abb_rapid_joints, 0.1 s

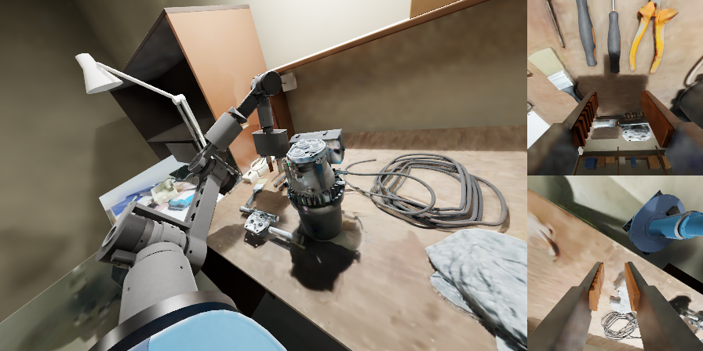R joints 72 63 -79 -47 -117 17, 370 -270 242, 0 0 -100, -73 68 0, 20. L joints -46 48 -49 -96 122 -20, 489 542 110, -16 -3 -99, 19 -98 0, 41. Base. Head 57 42. Camera 206 37 441, 35 79 -50, 77 -55 -32
T_ROB_R: MoveAbsJ [72.4,63.4,-79.5,-47.2,-117.2,16.9], vmax, fine, tool0;
T_ROB_R: g_MoveTo 19.9;
T_ROB_L: MoveAbsJ [-46.1,48.0,-48.7,-96.1,122.2,-19.9], vmax, fine, tool0;
T_ROB_L: g_MoveTo 40.6;
Set_base [0.0,0.0,0.0];
Set_head [56.7,41.8];

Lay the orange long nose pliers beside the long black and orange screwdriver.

Stop;
